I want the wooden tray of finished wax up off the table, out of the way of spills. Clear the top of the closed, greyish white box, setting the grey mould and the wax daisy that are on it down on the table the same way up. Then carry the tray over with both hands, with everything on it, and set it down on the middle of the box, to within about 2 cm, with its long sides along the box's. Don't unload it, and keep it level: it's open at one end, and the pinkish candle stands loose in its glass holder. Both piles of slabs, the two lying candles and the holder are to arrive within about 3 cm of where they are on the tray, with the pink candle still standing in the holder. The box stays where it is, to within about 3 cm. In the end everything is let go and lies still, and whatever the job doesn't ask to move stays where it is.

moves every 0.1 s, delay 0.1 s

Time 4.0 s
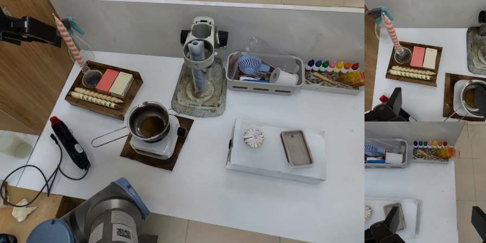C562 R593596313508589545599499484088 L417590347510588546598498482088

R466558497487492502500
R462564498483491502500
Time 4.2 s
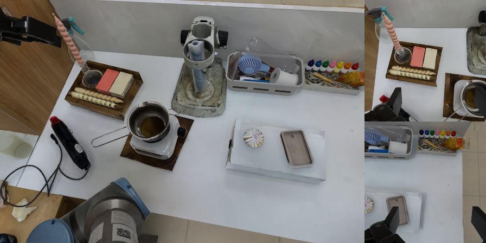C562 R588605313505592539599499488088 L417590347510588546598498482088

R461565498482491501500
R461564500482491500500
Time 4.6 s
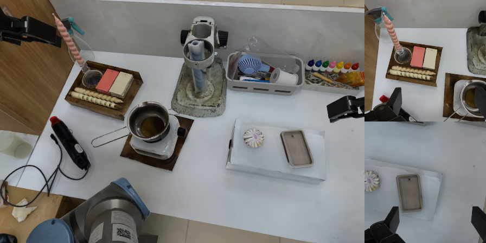C562 R574628313500598518600500500088 L417590347510588546598498482088

R467566500485492499500
R477561500490495499500
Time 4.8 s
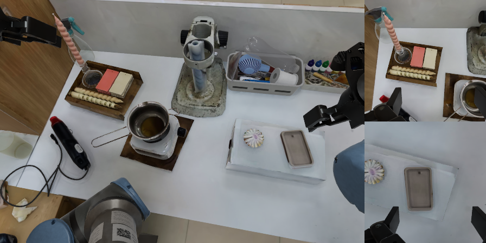C562 R568640313500600508600500505088 L417590347510588546598498482088

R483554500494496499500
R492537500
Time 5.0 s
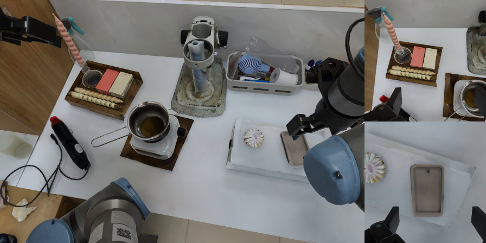C562 R563651313500600501600500509088 L417590347510588546598498482088

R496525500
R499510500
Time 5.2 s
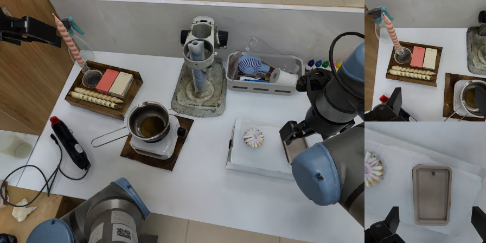C562 R562658313500600500600500510088 L417590347510588546598498482088

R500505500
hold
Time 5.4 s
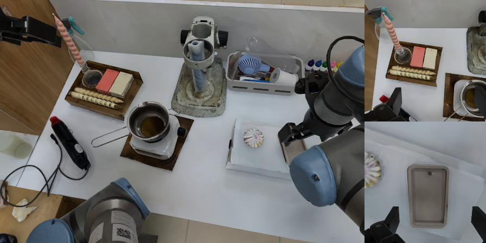C562 R562659313500600500600500510088 L417590347510588546598498482088

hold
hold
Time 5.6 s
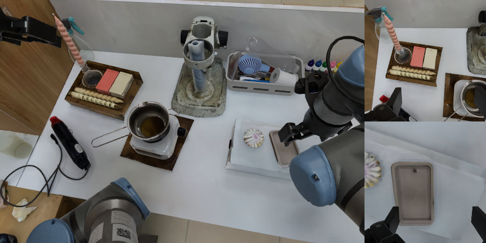C562 R562659313500600500600500510088 L417590347510588546598498482088

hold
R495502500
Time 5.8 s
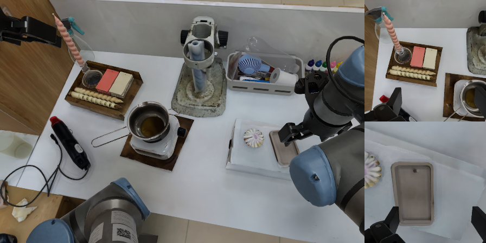C562 R562660313500600500600500510088 L417590347510588546598498482088

R489504500
R481512501500499500500
R478518501500497500500
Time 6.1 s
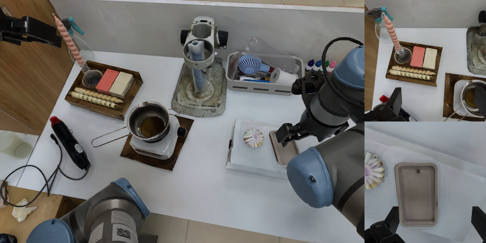C562 R560660313500600500599500510088 L417590347510588546598498482088

R483527501
R491531500
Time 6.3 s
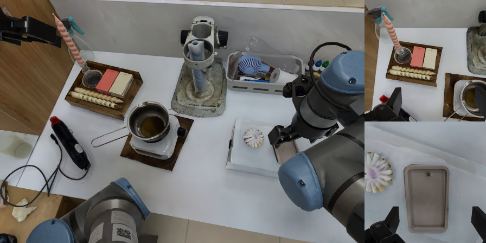C562 R556664313500600500599500512088 L417590347510588546598498482088

R498527500
R499519500
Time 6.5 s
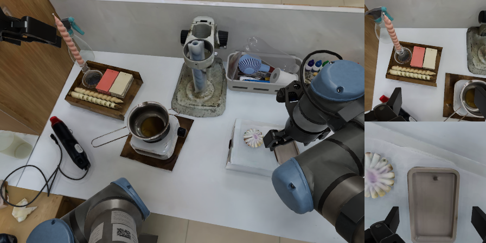C562 R555670313500600500599500512088 L417590347510588546598498482088

R499508500500500500460
R499503500500500500460
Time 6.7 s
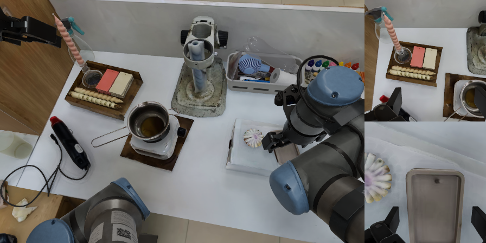C562 R555673313500600500599500512087 L417590347510588546598498482088

R499499500500500500460
R500499500500500500460
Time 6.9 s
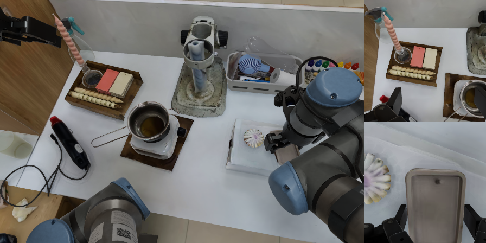C562 R555673313500600500599500512068 L417590347510588546598498482088

R500499500500500500460
R500499500500500500460
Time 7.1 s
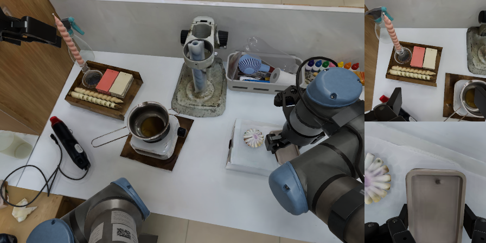C562 R555673313500600500599500512065 L417590347510588546598498482088

R500494503500500500460
R500488505
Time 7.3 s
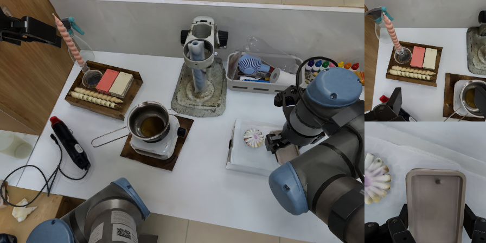C562 R555673313500600500599500512065 L417590347510588546598498482088

R502482522500501501490
R504480535500502501490
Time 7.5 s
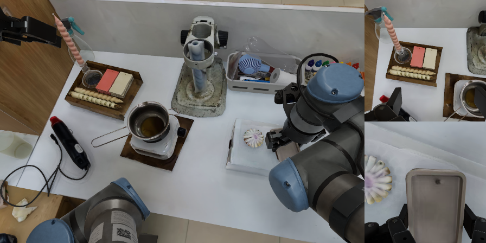C562 R555671315500600500599500512065 L417590347510588546598498482088

R506482556500505500490
R507486564500506500490
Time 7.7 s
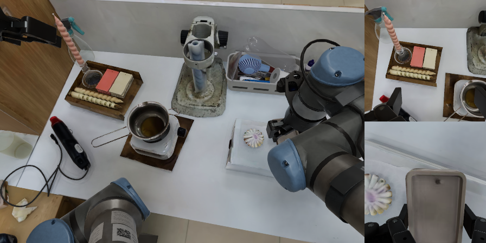C562 R556667322500600500599500511065 L417590347510588546598498482088

R507495567500507500490
R506502560500507500490
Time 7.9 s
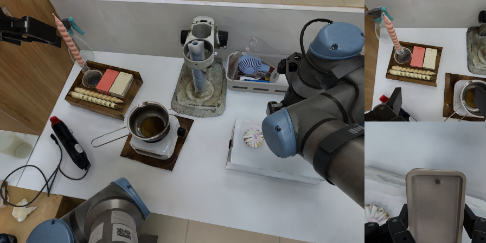C562 R557665334500600500600500507065 L417590347510588546598498482088

R502515544500506500490
R501523533500504500490
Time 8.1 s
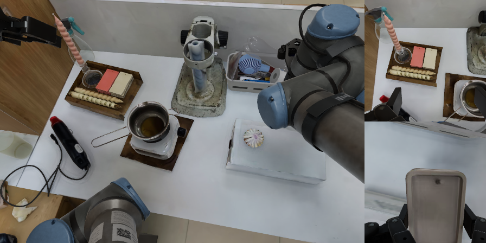C562 R558666345500600500600500502065 L417590347510588546598498482088

R500541519
R499552515
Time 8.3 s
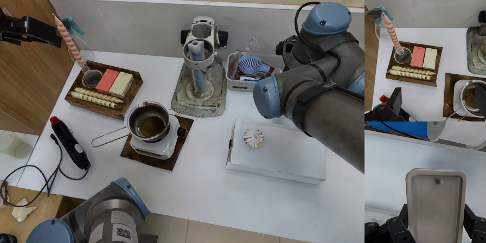C562 R558671350500600500600500500065 L417590347510588546598498482088

R500552507
R500543503
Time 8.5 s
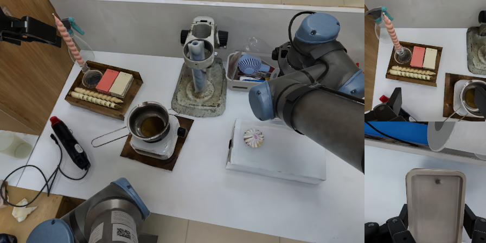C562 R558680352500600500600500500065 L417590347510588546598498482088

R500527501
R500518500
